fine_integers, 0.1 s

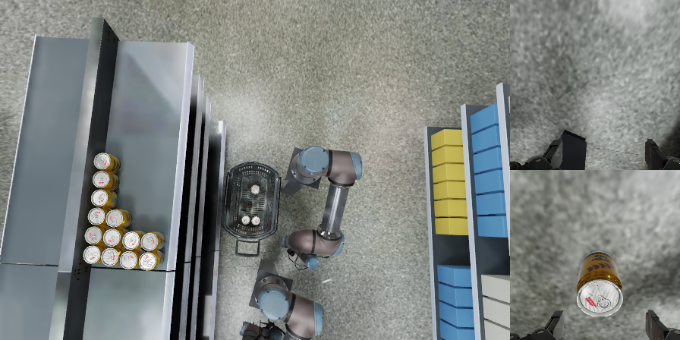R -135 65 -1045, 32 -25 -91, 64 77 1, 87. L -50 578 -914, 21 -37 -91, 87 50 0, 88. Camera 155 28 1300, 5 -15 -99, -96 -29 0
-13460,6495,-104482,9288,25764,-1878,8684,-4965,57755,-91360,13761,23757,-3021,8760

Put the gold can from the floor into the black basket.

-13423,6309,-104567,9269,25769,-1898,8760,-4964,57763,-91360,13754,23762,-3024,8760
